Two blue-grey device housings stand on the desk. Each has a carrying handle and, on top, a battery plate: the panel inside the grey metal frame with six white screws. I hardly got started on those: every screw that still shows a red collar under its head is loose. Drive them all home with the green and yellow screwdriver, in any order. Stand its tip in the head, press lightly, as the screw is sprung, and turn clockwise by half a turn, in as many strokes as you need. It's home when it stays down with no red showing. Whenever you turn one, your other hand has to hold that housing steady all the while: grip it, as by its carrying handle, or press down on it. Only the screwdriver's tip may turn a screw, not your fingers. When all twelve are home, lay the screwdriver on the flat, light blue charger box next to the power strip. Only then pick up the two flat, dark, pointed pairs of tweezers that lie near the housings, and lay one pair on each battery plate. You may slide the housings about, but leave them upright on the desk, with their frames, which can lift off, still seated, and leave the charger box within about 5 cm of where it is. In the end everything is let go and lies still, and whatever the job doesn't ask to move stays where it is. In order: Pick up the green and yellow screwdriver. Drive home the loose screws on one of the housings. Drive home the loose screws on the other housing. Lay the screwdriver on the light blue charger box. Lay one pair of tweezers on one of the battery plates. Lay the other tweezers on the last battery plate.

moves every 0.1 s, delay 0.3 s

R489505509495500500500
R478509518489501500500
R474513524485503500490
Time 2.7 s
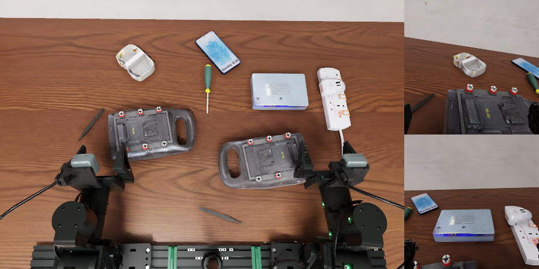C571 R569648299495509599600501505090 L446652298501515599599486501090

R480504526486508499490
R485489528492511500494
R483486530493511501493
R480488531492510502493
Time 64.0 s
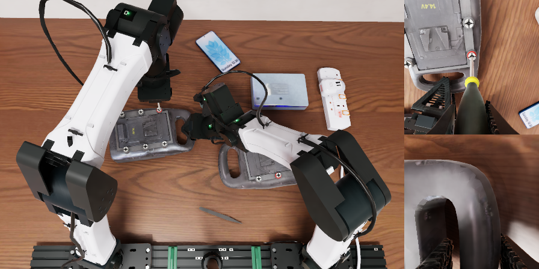C571 R491688321440577521580558514033 L474648329494599509493491599020

L499520495494500502490
L499520494492524504490
L499520494490547505490
L498520494489567507490
L498520494488578508490
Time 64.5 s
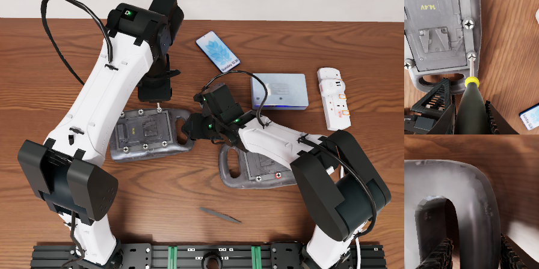C571 R491688321440577521580558514033 L474649329494599508493491599020

L498520494488583508490
L498520494488585509490
L497520494488586509490
L497520495487587509490
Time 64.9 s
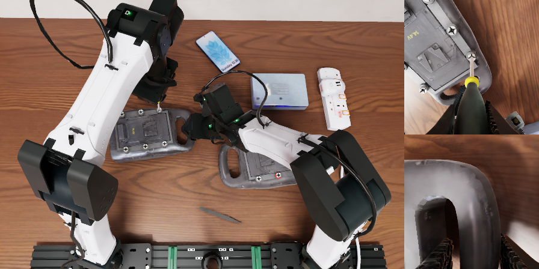C571 R491688321440577521580558514033 L474649329494599508550496587020

L497520495487587509490
L498520496488587509490
L498520496488587508490
L498520496488587508490
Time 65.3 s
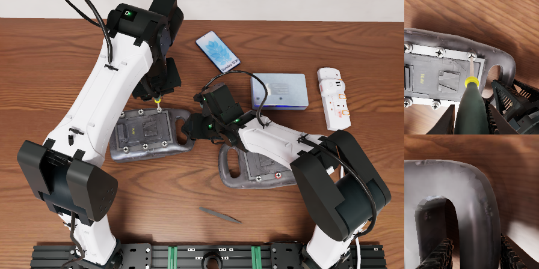C571 R491688321440577521580558514033 L475649328493599508594504533020

L498520497488587509490
L498520497488587509490
L498520497488587508490
L499520497488587508490
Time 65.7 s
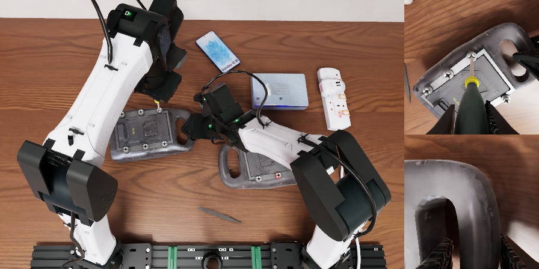C571 R491688321440577521580558514033 L474649327492599508582511444020

L499520497488586508490
L499520497488586508490
L499520496488576507490
L500520496489567506490
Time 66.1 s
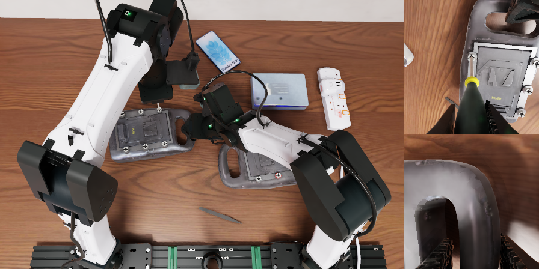C571 R491688321440577521580558514033 L473649327491599509513510401020

L499505496493545504490
L498490495497527502490
L498476497502514500490
L499476498503508499490
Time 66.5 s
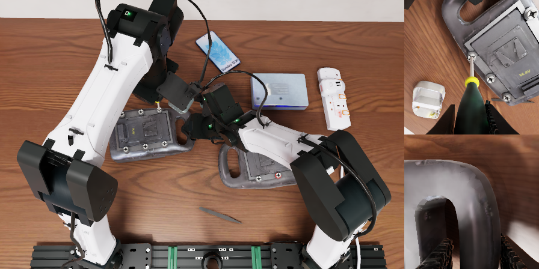C571 R491688321440577521580558514033 L473649328491599510445504416020

L499477500505504498490
L499479499505503498490
L499483499505478495490
L498486498506454492490
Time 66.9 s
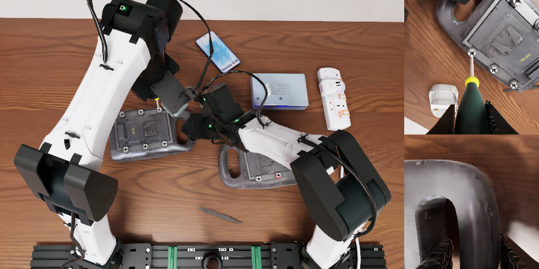C571 R491688321440577521580558514033 L473644327492599511432503426020

R500501499500500500514 L498490498507434489490
R500500500500500500514 L498492498507424487490
R500500500500500500512 L498492498507419487490
L498492497507417486490
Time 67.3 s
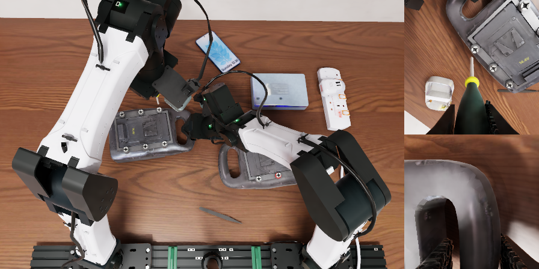C571 R491688321440577521580558514034 L473642328492599513450507414020

L499492498508415486490
L499492497508415486490
R502495500 L499492497507414486490
R505491499 L499493496507414486490
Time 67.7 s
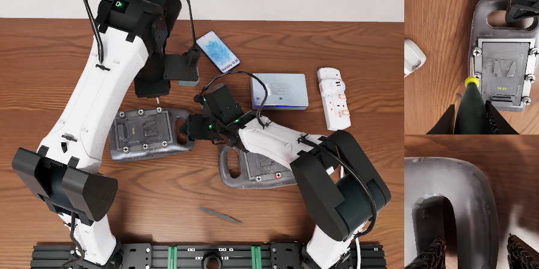C571 R491688320440578520580558514046 L473642328492599513524514404020

R510485496 L500492498508414486490
R513476496 L500493498507414486490
R518464497503500502500 L500493497506438489490
R522459498504500502500 L500493498504462493490
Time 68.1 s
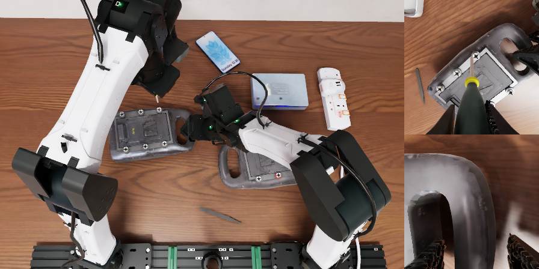C571 R492689319441579519581557513046 L474641328492599512588513454020

R519461496509500497500 L499494497502481496490
R514465494514500491500 L499494498502490497490
R513471493517501486500 L499494499502494498490
R514475493518501483500 L499494498502496499490
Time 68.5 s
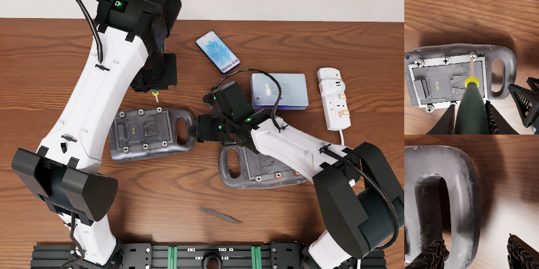C571 R498682317443580519582555512046 L474641328493599512599506509020

R514480491519502481500 L498494498
R514483489520503480500 L498494499
R514486486520504480500 L499494498
R515488486520505480500 L499495498
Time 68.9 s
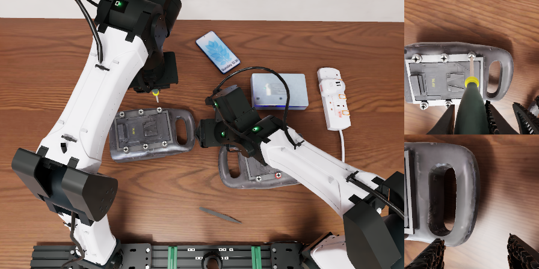C571 R502674313454584529589542520046 L474641328493599512599505516020

R516488486520506480500 L513496493501495497490
R517487486521506481500 L527499488499489495490
R514487494516506487500 L526502489498490496490
R514486496516507489500 L534503488497488494490
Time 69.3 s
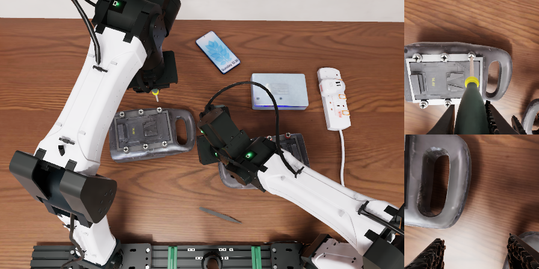C571 R504672306471585544595518527046 L474640328494599514598504518020

R513487494516508489500 L538504488497485493490
R511488491514506490500 L537505489497484494490
R511489491515507490500 L541508487496483494490
R511490491517507489500 L543511487495482494490
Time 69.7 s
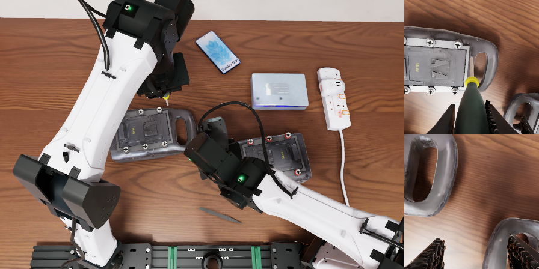C571 R507671301486582556596497528046 L482638325498599513596499528020

R509492491516506491500 L540513489494483495490
R510495492516507490500 L541516488493482495490
R512498491516507489500 L543516487493481494490
R510500491514507490500 L539515488494483495490
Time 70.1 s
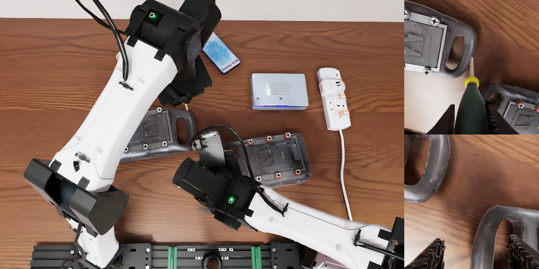C571 R508671297496577564595482527046 L492636321503599513591492541020

R508497497511506495500 L541514487494482495490
R505495502509505499500 L544515488494481494490
R503494504506504501500 L541516490494483495490
R502497502505503501500 L540516490494483495490
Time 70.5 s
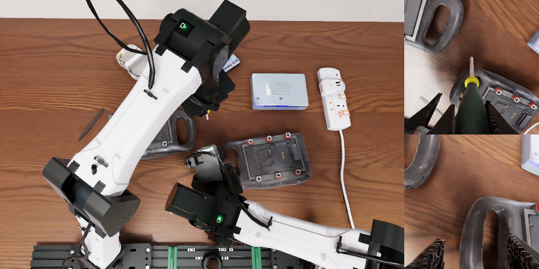C571 R511671292507567574591465523046 L505637315509599510581487557020

R501498501504503501500 L537515492495484496490
R501498501503503501500 L535515492495486496490
R501499501502502501500 L531515493496488497490
L523515496496491499490
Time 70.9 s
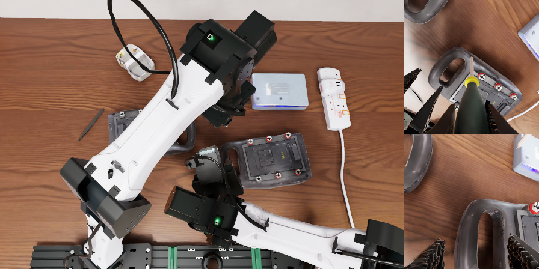C571 R512670292510564576591464519046 L515637311514599509569484570020

L520515497496493500490
L519515498497495500490
L519516497497496500490
L518516497497496500490
